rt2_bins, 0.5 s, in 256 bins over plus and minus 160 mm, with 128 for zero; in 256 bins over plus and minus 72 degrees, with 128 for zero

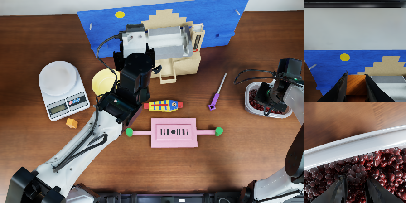R 346 -360 36, 23 -13 -97, -47 -88 0, 19. L 432 96 314, 98 11 -17, 11 -99 0, 22. Camera 29 38 895, 35 1 -94, -1 -100 -1

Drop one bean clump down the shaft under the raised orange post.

0 117 152 171 131 134 136 221 128 128 128 128 128 128 255
